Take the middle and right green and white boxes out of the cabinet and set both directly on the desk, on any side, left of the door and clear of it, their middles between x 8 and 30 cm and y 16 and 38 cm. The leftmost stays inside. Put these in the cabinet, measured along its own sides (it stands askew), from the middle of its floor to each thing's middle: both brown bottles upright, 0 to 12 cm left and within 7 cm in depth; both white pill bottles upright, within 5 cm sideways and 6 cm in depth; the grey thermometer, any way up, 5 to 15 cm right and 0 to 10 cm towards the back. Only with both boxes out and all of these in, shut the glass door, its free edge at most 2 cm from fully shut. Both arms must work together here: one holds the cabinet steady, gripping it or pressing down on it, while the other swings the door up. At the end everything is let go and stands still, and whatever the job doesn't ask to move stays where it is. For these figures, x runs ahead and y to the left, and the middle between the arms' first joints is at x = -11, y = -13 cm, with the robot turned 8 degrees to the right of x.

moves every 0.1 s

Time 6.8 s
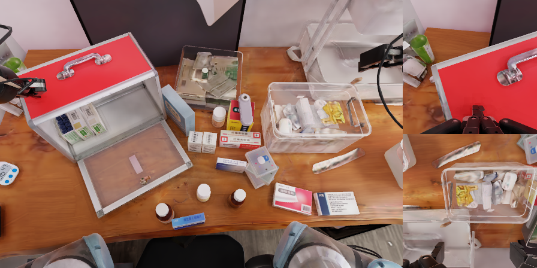C563 R598603345506589545400505504088 L401626342493588547599500515000

R410581548505509496500
R426562533505507497500
R417562524507507498500
R411560514509507500500
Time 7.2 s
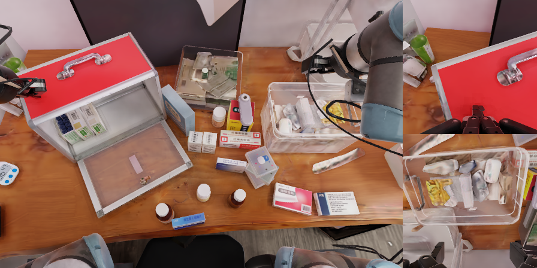C563 R579620355512587548401508511088 L401626342493588547599500515000

R402562505512508501500
R397561495513508502500
R401556485514507503500
R411549478513506504500
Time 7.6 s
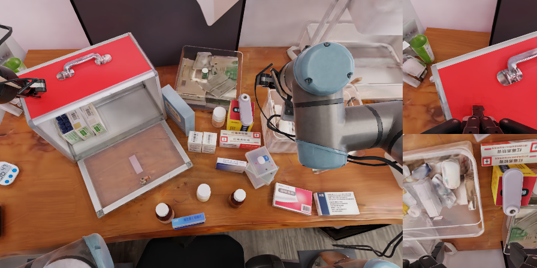C563 R556634355514582556402505518088 L401626342493588547599500515000

R427539476512504504500
R447528479509503504500
R466518485506502503500
R481511491504501502500
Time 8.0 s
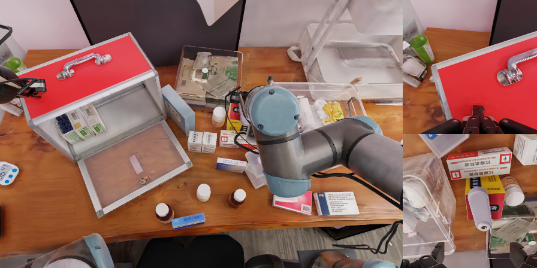C563 R541642350514577562402501521088 L401626342493588547599500515000

R490506495
R495503498
R498502499
hold
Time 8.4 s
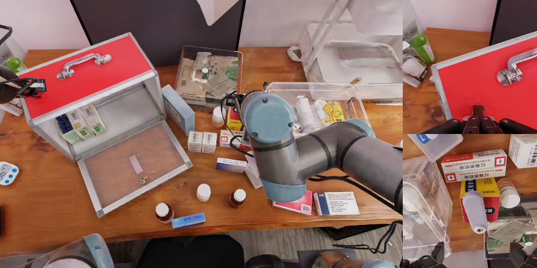C563 R540643350513576563402500521088 L401626342493588547599500515000

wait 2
L500501500
hold
L500503500
L500504500
